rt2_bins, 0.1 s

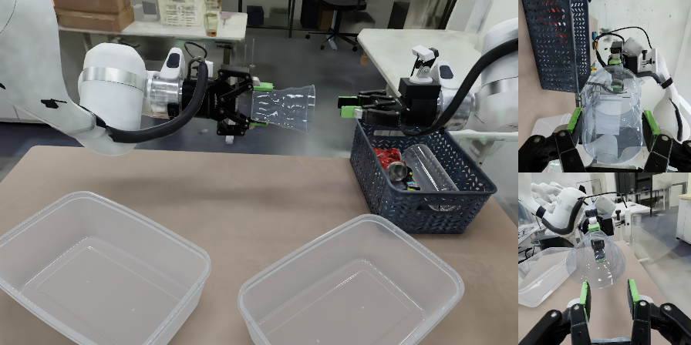R 565 -178 247, 9 99 -9, 99 -10 -10, 45. L 562 -25 245, 0 -100 -3, 0 -3 100, 67. Camera -83 20 573, 79 -5 -61, -1 -100 6

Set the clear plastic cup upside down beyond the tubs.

0 130 121 126 119 136 120 118 126 124 126 141 128 127 51
